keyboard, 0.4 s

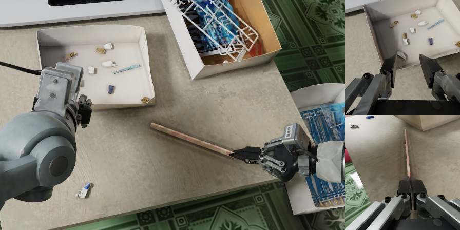R 314 840 459, -83 50 24, 28 0 96, 3. L -9 781 511, 11 67 74, 99 -2 -12, 35. Camera 855, 19 83 53, 98 -22 0

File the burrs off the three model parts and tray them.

R> x3 L> a9 f12 s53 i5 e6
